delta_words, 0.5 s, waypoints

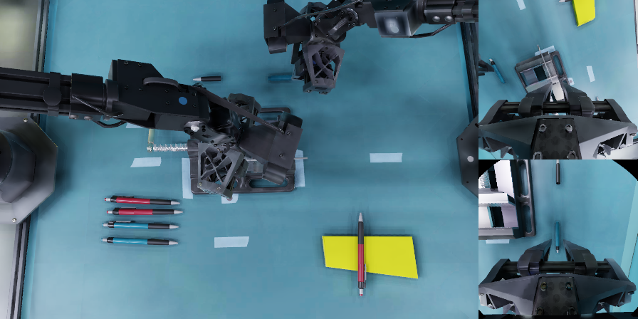R 80 732 337, -33 94 -1, -1 0 100, 27. L -16 680 146, 29 95 -12, -32 -2 -95, 22. Camera 782, -4 98 22, 100 4 0

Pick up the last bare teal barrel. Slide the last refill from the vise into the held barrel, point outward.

R right 0 open 1 L right 28 down 7 away 16 ccw 18 tipright 2 open 1
